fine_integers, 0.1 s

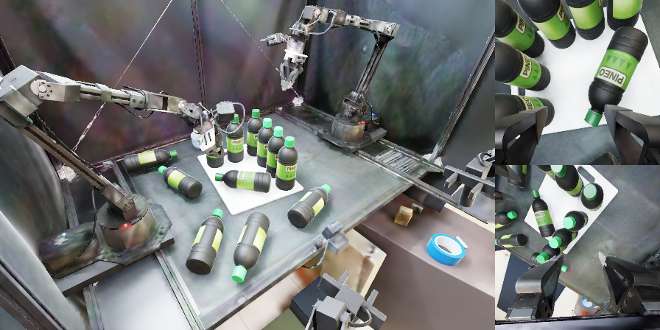R 55 -128 309, 4 30 -95, 51 -83 -24, 56. L 57 141 162, 2 -57 -82, -91 33 -25, 64. Camera -570 479 604, 66 -47 -59, -58 -82 0
5478,-12758,30863,-27555,-7448,-1746,5571,5684,14080,16243,14867,-22892,7374,6409

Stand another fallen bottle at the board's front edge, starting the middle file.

4739,-17479,34100,-25144,-6777,-3086,5616,6081,14829,13673,12479,-26932,2836,5620
